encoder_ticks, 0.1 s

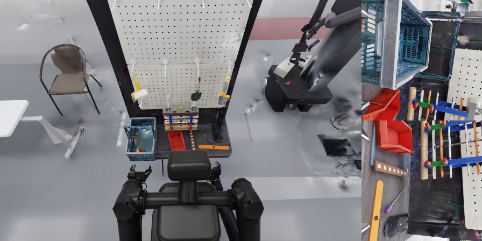R joints 39 -6 9 -110 -2 -8 0, 332 -155 133, 95 18 -24, 18 -98 -5, 100. L joints 40 2 10 -103 14 -18 -18, 324 286 138, 99 -9 -13, -7 -99 12, 101. Camera -156 18 1342, 57 1 -82, 0 -100 -1
2492,1983,2149,802,2031,1953,2044,100,2499,2074,2158,877,2206,1839,1845,101

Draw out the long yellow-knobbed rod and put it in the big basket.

2464,1936,2180,812,2062,1950,2001,93,2507,2104,2110,822,2195,1870,1903,92
